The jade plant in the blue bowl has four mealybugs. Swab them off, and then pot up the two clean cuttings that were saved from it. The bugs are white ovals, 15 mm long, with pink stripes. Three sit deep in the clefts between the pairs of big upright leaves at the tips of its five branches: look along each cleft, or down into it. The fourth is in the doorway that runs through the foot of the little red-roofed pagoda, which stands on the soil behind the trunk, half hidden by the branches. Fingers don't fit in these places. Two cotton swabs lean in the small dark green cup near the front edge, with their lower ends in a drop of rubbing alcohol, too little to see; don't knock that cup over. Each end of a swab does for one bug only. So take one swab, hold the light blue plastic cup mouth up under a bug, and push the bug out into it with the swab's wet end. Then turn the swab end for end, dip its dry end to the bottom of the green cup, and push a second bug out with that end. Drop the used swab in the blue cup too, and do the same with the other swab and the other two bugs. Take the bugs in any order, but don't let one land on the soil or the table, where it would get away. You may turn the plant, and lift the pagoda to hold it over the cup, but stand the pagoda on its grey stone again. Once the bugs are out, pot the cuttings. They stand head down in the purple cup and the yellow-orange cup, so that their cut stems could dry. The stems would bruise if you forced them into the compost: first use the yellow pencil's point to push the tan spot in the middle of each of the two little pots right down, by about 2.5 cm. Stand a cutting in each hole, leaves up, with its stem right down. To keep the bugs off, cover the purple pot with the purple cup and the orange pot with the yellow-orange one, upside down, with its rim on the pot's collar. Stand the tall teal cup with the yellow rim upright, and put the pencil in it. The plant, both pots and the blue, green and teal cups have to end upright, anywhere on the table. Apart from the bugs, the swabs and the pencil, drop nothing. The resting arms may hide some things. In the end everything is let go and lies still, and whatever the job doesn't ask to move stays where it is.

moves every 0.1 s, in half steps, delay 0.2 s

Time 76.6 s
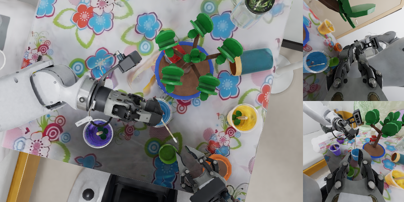C587 R524664232443513581582501557021e612626130 L514661248595496470485407466001e400619232

L498504502
L498504502
L498504502
L498504502
L498504502
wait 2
R497500505
R495500509
R490500514
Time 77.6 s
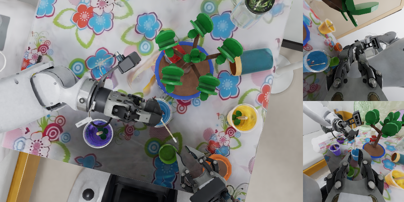C587 R524664232443513581582500557021e612626130 L514661249595496470485407465001e400620232

R487504516
R488504514500502500500
R492504514
R492504512
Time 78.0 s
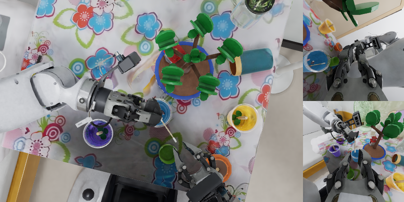C587 R522664235444513582582500557021e610629130 L514661249595496470486407465001e400620232

R492504514
R491504510
R493504507
R493504507
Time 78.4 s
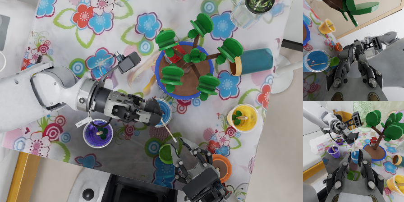C587 R521664237444513582583500556021e608631131 L514661249595496470486407465001e400620232

R497502505500500500495
R498502502500500500495
R498504500500500500492
R498504500500500500493
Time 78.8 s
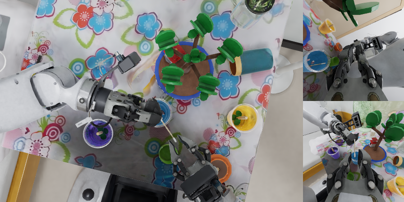C587 R520664238444513582583500556016e607633131 L514661249595496470486407465001e400620232

R500502500500500500494
R500502500500500500495
R500502500500500500495
R500504500500500500495
